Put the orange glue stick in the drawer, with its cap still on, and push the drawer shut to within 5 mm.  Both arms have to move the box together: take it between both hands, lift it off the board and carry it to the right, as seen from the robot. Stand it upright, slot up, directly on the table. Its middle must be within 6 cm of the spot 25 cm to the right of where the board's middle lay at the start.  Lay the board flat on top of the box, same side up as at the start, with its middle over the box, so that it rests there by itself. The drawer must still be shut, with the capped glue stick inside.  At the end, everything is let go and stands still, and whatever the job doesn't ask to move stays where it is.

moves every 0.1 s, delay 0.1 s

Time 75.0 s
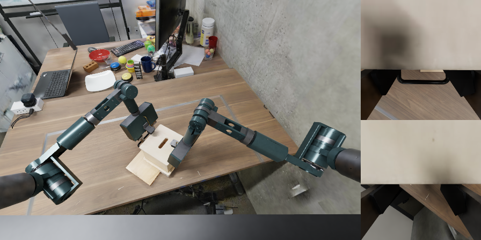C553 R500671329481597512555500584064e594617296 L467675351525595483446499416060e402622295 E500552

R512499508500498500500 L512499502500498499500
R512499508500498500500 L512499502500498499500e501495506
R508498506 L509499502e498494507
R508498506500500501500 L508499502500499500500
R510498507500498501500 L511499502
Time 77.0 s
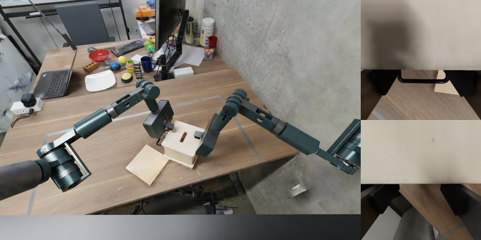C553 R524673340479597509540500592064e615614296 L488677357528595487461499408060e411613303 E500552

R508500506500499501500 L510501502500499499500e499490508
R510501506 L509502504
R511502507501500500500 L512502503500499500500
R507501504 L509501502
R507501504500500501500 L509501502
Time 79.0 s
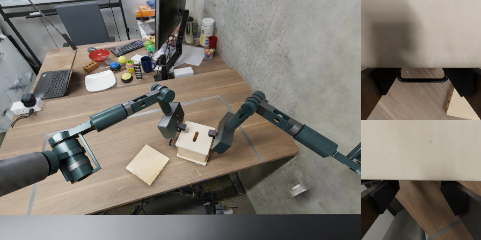C553 R539678346476597509535500594064e627614292 L500684361530595489465500407060e421606306 E500552

R504489499 L492497504
R502487500 L495496502
R501486500 L496495502
R501487500 L497495502e493496504
R501487500 L496493502e493496504
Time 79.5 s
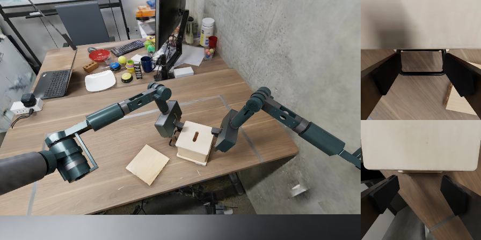C553 R540672345476597509535500594064e629612293 L497682361531594488464500407060e418606307 E500552

R501486500 L495491503
R501488501 L497492502
R501488501 L497492502
R501486500 L496491502
R501487501 L496491502
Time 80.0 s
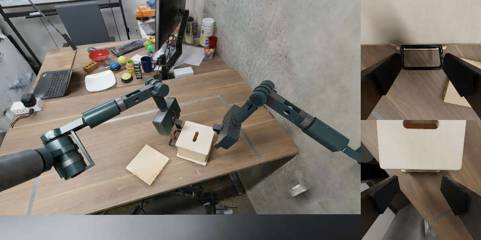C553 R541665345476597509535500594064e630609294 L496677362531594488464500407060e416604308 E500552

R501488501 L496491502
R501486500 L496491503
R500487500 L497492503
R500494501 L498495501
L499499501
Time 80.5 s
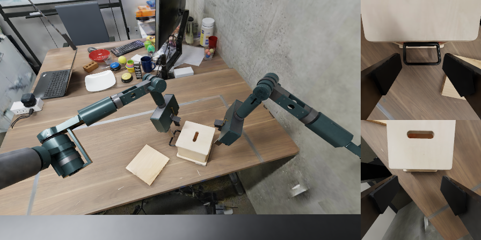C553 R541659345476597510535499594064e630607296 L494673363531594488464500407060e414604308 E500552

hold
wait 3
L495501498e496504498
L482505493499502500500e486514493
L465511488499505500500e475524486
L450514484500507500500e465532479
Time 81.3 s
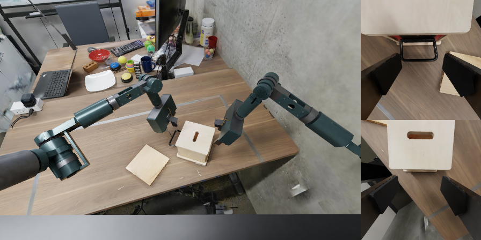C553 R541659345476597509535499594064e630607296 L486675360530594487461500408060e407609304 E500552

L436515480501508501500e458535471
L428514477502508502500e456534466
L427512476502507503500e458529464
L432508478502505504500e463522467
L445504481502504504500e471515473
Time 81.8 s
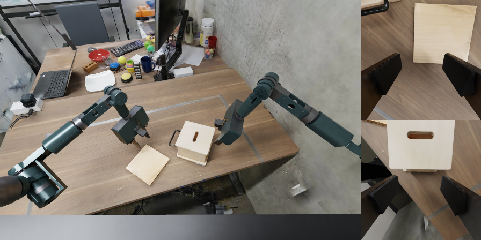C553 R541659345476597509535499594064e630607296 L450681349524596486448501415060e388624291 E500552

L466502487501503503500e482508483
L488501495e494503494
hold
hold
hold
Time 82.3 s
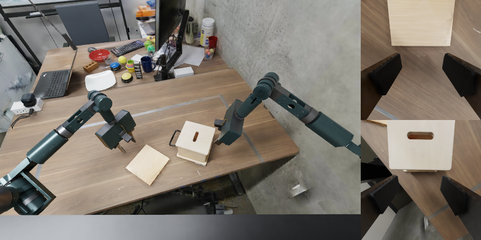C553 R541659345476597509535499594064e627608296 L440681346520597486446500416060e382627285 E500552

hold
R493502498e494502502
R475507493498502500500e478507505
R452513485497505499500e458513507
R431515477498507499500e441516507
R417511469498507500500e430515504
R414505463499507500500e425512499
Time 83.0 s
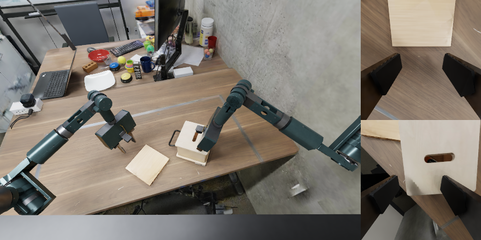C553 R515665337479597509546502589064e608613298 L440681346520597486446500416060e382627285 E500552

R415499460501507500500e426507494
R426494462502505501500e435502491
R441490468502503502500e449499490
R465493480501502501500e469498493
R487496492e488499497
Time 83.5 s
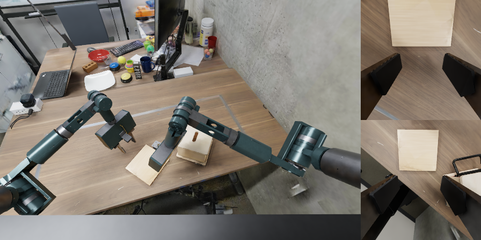C553 R480662320478597513554501584064e579615295 L440681345520597486446500416060e382627285 E500552

R498499498
hold
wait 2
R500506500 L500504500501500501500
R501512500499501499500 L501507499501500502500
R502514499 L502508498501500502500
